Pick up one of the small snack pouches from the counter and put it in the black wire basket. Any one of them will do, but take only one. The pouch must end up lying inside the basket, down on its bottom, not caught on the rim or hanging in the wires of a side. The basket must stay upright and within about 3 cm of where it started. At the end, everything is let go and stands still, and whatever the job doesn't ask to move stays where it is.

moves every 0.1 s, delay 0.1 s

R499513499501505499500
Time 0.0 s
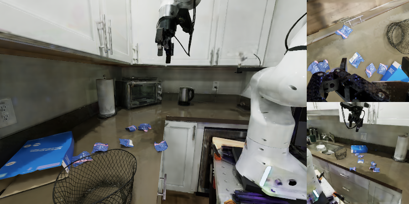C513 R514491395492597476454475415088e621430347

R498526499503510498500
R497540499504512497500
R498548498505513497500
R500550499505513497500
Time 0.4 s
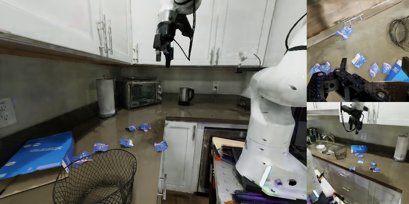C513 R513498395492597477447477418088e620430346

R501550500505513497500
R502549501505513498500
R502548502506512498500
R501549502506512497500
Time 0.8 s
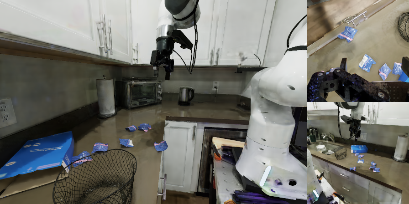C513 R512513393492598481438480424088e620430345

R501549502506513497500
R500549502506513497500
R501549503505512497500
R501549503505512497500
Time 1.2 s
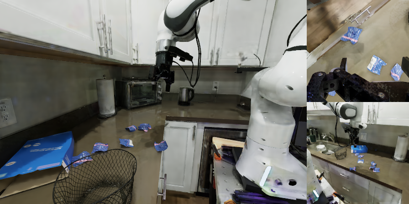C513 R512528393493599485429484431088e617430345

R501549504505512497500
R500549504506512497500
R500550504506512497500
R500549504505512497500
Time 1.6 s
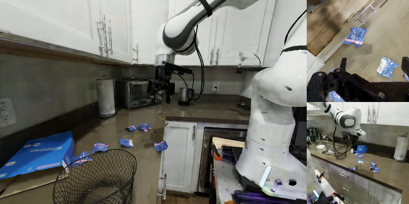C513 R512542393494599489421488439088e612429346

R500549504505512497500
R500549504505512497500
R500546504505512497500
R500535504504509497500
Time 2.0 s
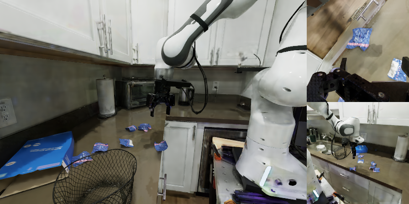C513 R512557392496600493415492448088e604428349

R500530504504508497500
R500525505504508498500
R500522505504508499500
R500520504503507499500
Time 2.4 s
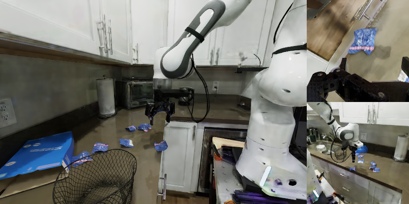C513 R512566392498600496411496455088e596428352

R500517504503506499500
R500512504502505499500
R500510504503505499500
R500509504503505499500
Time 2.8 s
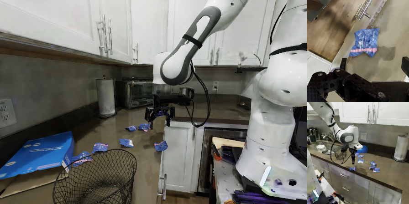C513 R512571393499600497409498460088e592429354

R500509503503505499500
R500510503502505499500
R500509503502504499500
R500506503502503500500
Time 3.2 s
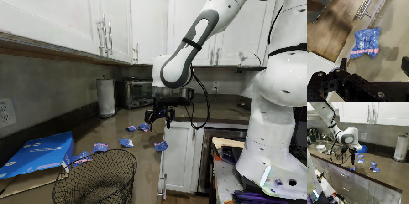C513 R512573393500600498407499463088e590429355

R500503504
R500501503
R500500503
R500500503
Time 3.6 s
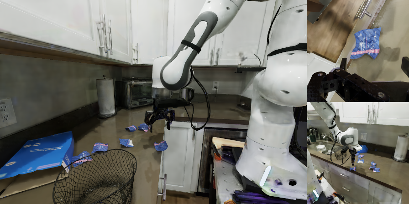C513 R512575393500600499406499465088e588429356

R501500502
hold
hold
hold
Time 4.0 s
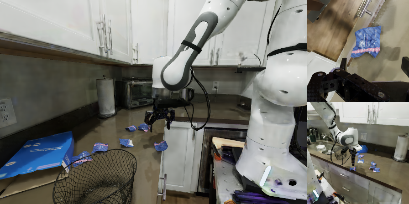C513 R512575393500600500406500465088e588429355

hold
hold
R503509495
R506518490
R506533490
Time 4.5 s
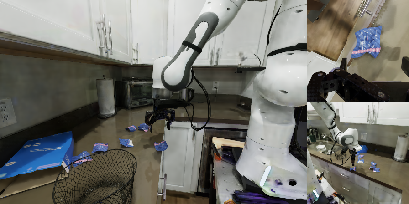C513 R512575393499600500406499465088e587429356

R504544493
R501538496
R499535499
R497530500
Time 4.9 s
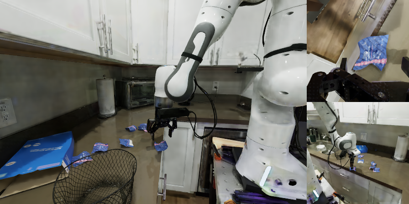C513 R514585391499600500406499465088e581431359

R496524501
R495520501
R494514502
R494509503
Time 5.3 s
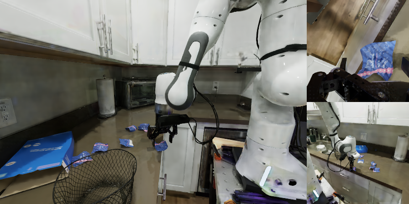C513 R515592390499600500406499465088e575434363

R494505503500500499460
R494503503500500499460
R495502503500500499460
R495502503500500499460
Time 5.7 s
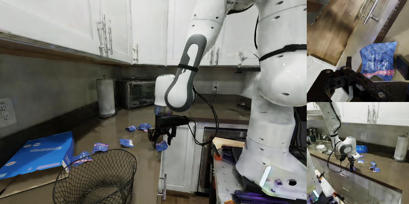C513 R514593390499600500406499465069e573434364

R497502502500500499460
R498502501500500499460
R500501500500500499460
R502501499499500499465
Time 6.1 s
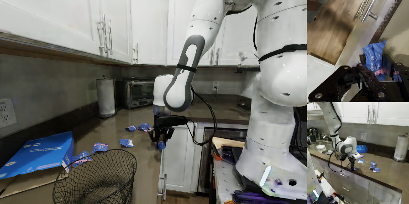C513 R513593391499600500406499465031e572435364

R504499499499500499474
R505499499499500499478
R504499499499500499478
R504499499499500499478
R504499499
R504499499
R504499499
R504499499
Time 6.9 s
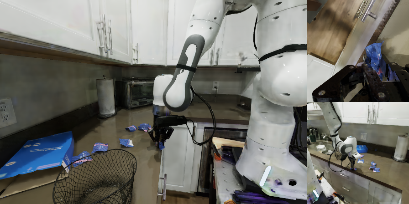C513 R512593391499600500406499465023e572435364

R504487499
R504475499
R503457499
R500442500
